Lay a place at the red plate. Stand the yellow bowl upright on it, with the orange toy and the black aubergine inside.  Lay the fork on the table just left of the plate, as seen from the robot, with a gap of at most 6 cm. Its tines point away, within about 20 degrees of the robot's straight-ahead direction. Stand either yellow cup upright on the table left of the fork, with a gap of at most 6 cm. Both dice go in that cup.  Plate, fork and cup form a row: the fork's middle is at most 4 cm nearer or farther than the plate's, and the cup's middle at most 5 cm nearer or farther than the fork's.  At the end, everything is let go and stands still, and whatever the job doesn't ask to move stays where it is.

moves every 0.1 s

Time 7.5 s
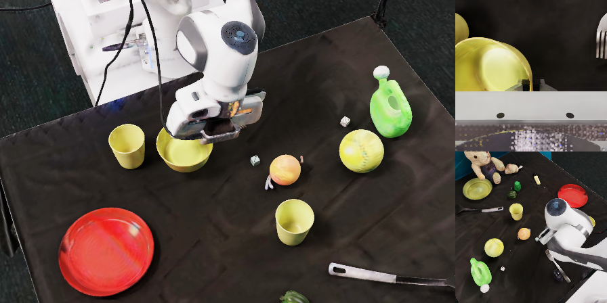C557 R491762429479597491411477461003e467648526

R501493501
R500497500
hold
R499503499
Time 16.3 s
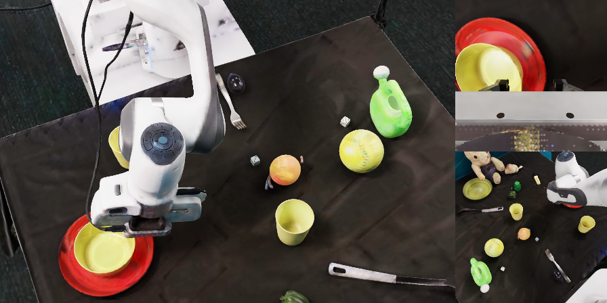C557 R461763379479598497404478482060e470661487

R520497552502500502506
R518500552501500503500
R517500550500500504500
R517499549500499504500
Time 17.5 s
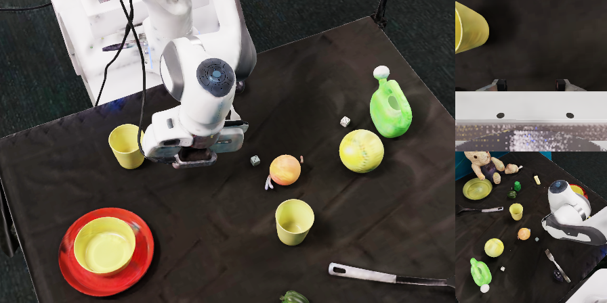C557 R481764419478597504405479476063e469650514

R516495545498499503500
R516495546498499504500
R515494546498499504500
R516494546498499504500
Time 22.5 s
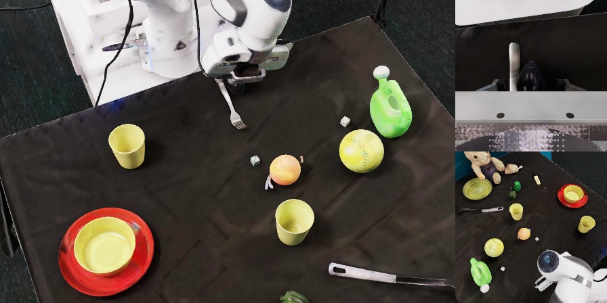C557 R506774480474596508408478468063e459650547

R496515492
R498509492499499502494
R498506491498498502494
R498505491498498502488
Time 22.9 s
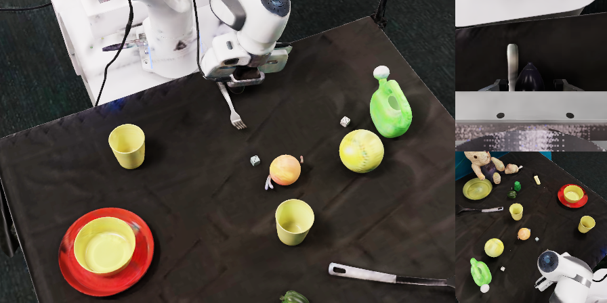C557 R506776480474596508408478468056e460650545

R498505491498498502488
R498505493499499501488
R499504495500500501488
R500503497500500501488
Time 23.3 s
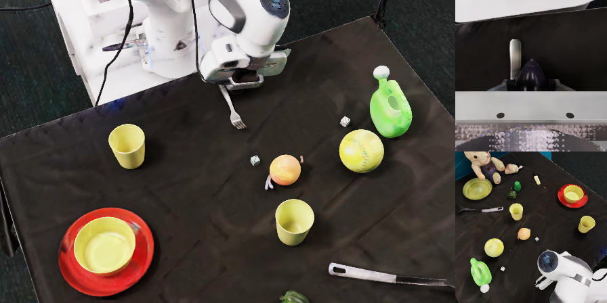C557 R505777478473596507408477467039e462649543

R501500498500500501488
R501500499500500500488
R501500500500500500494
R501500500500500500494
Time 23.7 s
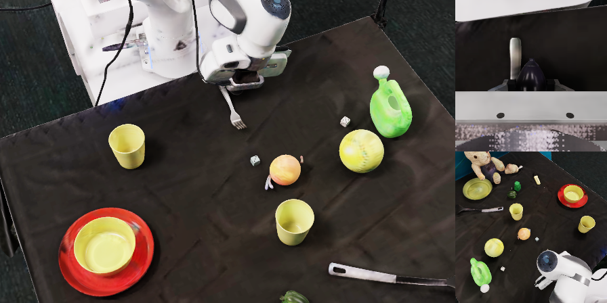C557 R505777478473596507409476467038e462649543

R503494500500500500494
R504487499500500500504
R507476499
R509465499
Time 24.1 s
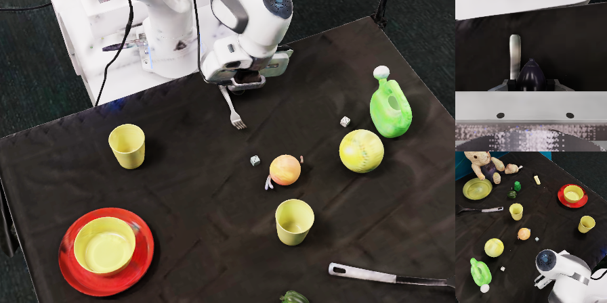C557 R506775477472596507409476467038e462649543

R510460500
R510457503
R507466507
R504475510
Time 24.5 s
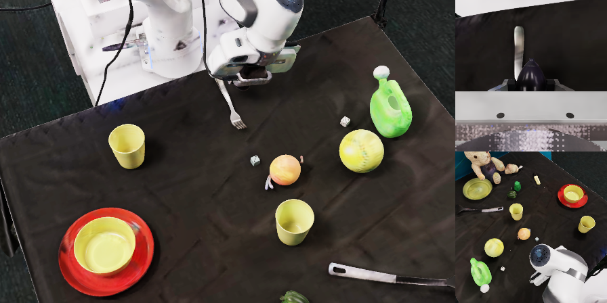C557 R509767474470595506409474468038e461650545

R501483512500499497500
R500487513501499497500
R500488513501499497500
R500489513501499497500
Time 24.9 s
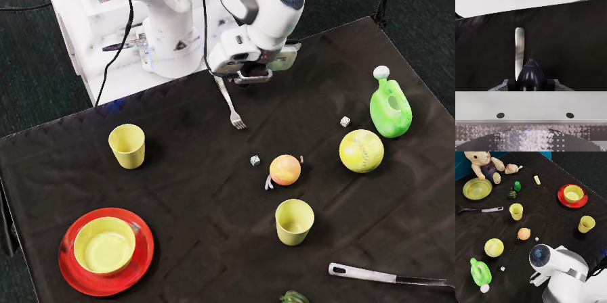C557 R509766475470595507409474468038e460650546

R500489511501499497500
R500490507500499497500
R499492503499499497500
R498494500498500497500
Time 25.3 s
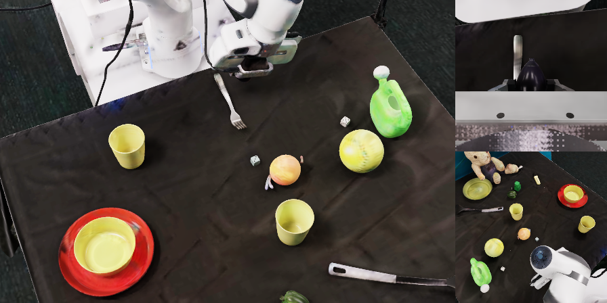C557 R510764477471596507409475467038e457651549

R499496499
R499499499
hold
R501502498
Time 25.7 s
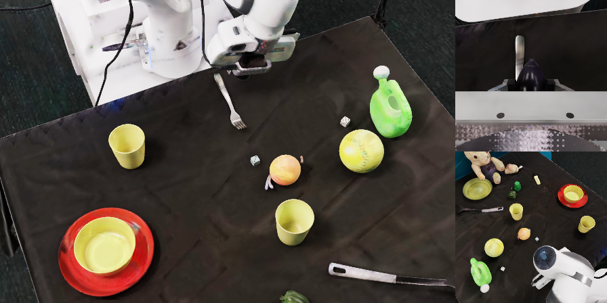C557 R509763478473596506409476467038e455652552

R502502498
R502502498
R503502498
R503502498
R503502498
R502502498
R502502499
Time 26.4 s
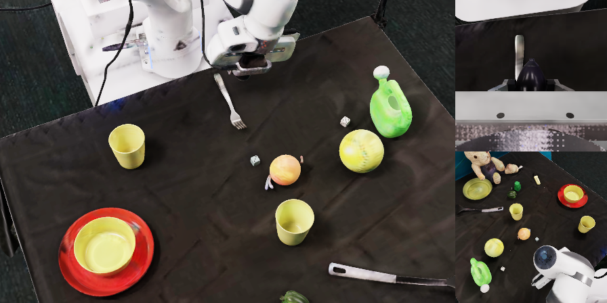C557 R509763477473596506408477467038e455652551

R502502499
R501502499
R496501490
R490501481500501500500
R483499469500502499500
R476497459499502499500
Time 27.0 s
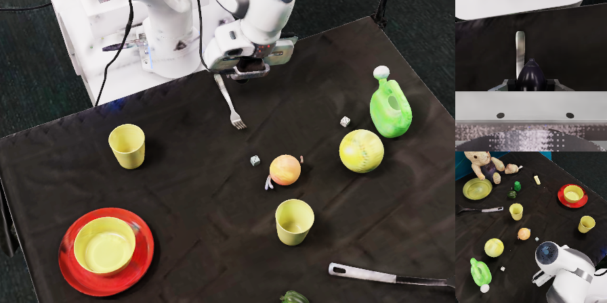C557 R507764474476597507407479469038e456651550

R471496452498502500500
R469496450498502500500
R470496450498502500500
R470497451498502500500
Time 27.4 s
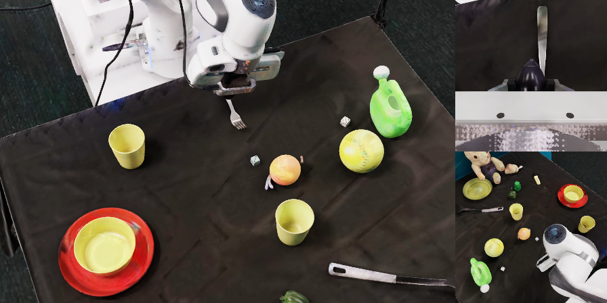C557 R500763462480598507406483472038e458650546

R470497451498502501500
R470497451498502501500
R470497451498502501500
R470496451498502501500
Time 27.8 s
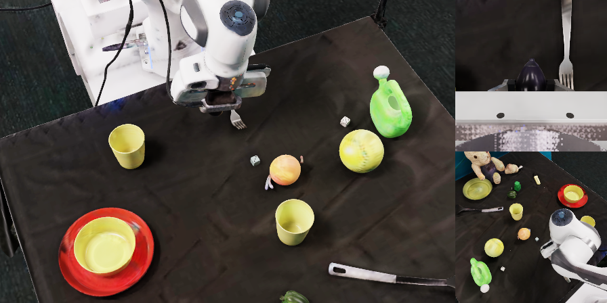C557 R493762450483598506404485476038e461649539

R470496451498501501500
R469497452498501501500
R469497452498501501500
R469497452498501501500
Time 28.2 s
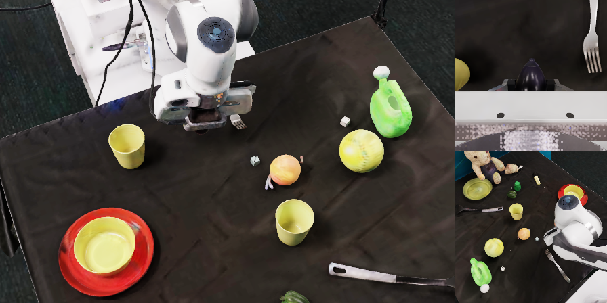C557 R485762437487599505403488479038e463648532

R469497452498501501500
R469496452499501501500
R470497452499502501500
R471497452499502500500
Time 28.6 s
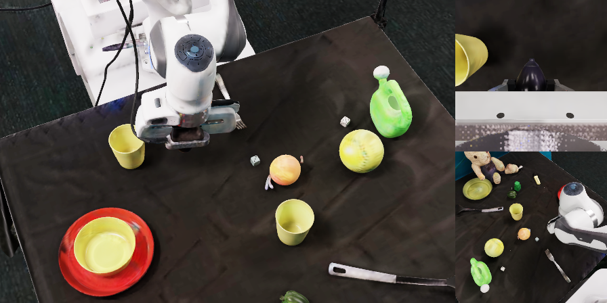C557 R477761425488599503402488481038e465648523

R472497452499502499500
R473497453499502498500
R473497453500502498500
R473497453500503498500
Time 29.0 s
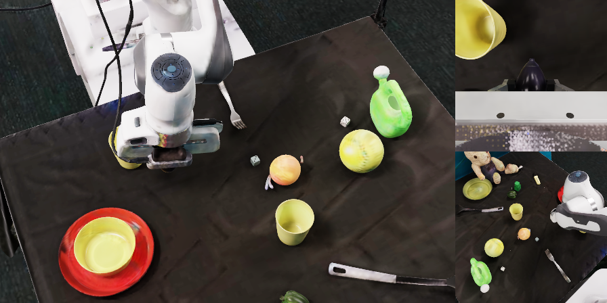C557 R469760412490599502402490484038e466650514

R473497453500503498500
R473497453500503497500
R474496453500502497500
R473496454500502497500
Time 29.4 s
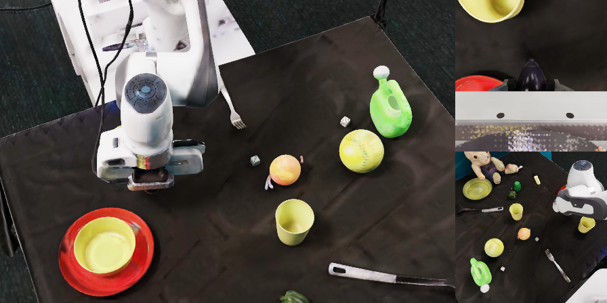C557 R462760400493600500401493487038e467652504

R474495454501502497500
R474495455501503497500
R474495455502503497500
R474495455502503497500
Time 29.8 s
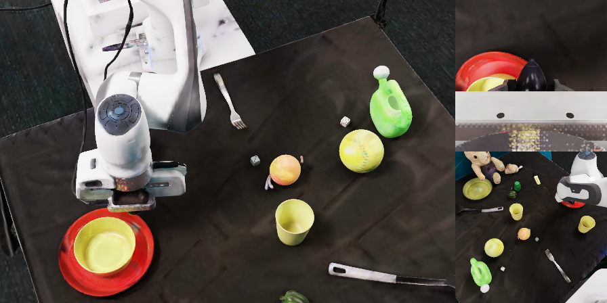C557 R454759388495600499401495490038e468656494

R474497455502502497500
R474499455502502497500
R476508458502502496500
R479514463502502497500
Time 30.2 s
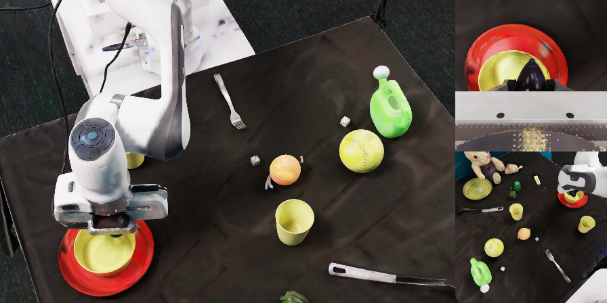C557 R447760376498600499400497493038e467662485

R485514473502501497500
R492517483502500498500
R497516491502500498500
R500515495
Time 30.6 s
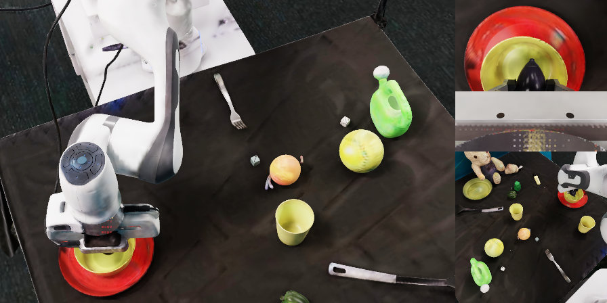C557 R444767371498600500400498494038e467667478

R501508497
R501506496
R501505496
R501506496
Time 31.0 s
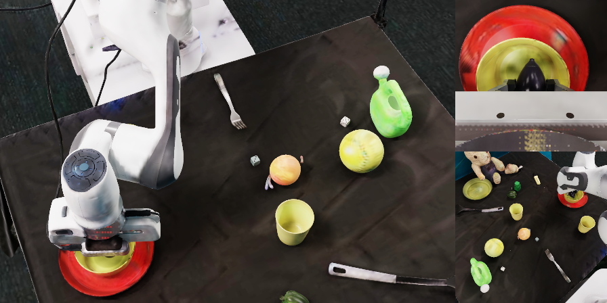C557 R444770371498600501400498494038e467668476

R500506496
R500507497
R500506497
R500505497
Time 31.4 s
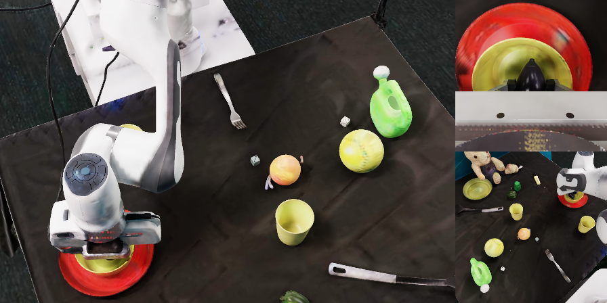C557 R444773371497600501400497494038e468669475

R501504497
R501501498499499497500
R500499498499499497500
R500498498499499497514
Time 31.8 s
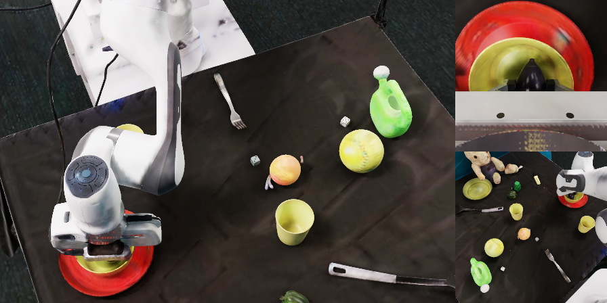C557 R444774371498600501400498494040e468670475

R500497498499500498507
R500497498
R500497499
R500497499
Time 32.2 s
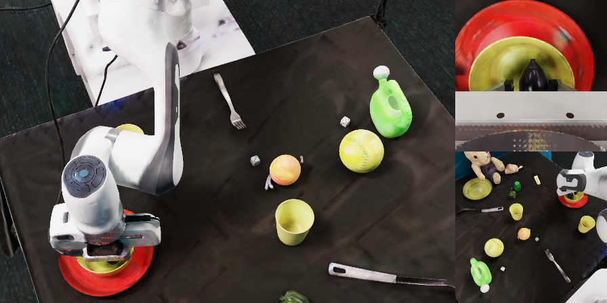C557 R444774370499600500400499494045e467670474

R500497499
R501497500
R501498501
R501499502
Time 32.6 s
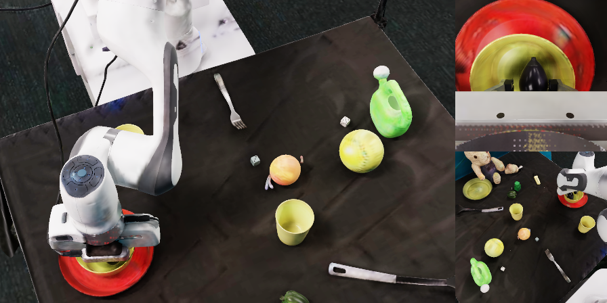C557 R444773370499600500400499494045e466670475

R501499502
R501499502
R501499502
R501499502
R501499502
R501499502
R501499502
R501499502
R501499502
R501499502
R501499502
R501488502
R501478502
R509466506
R516458509
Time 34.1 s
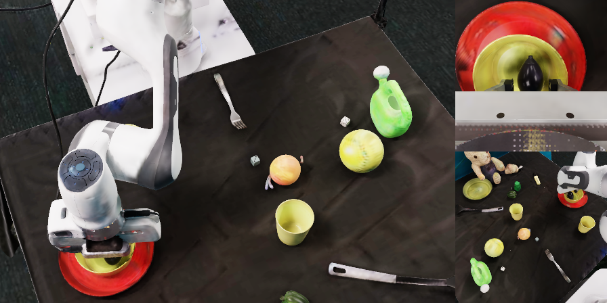C557 R445768371501600500400501493045e467668477

R526465515500502501534
R533476520501503502534
R536489525501503503521
R536498527501503504500
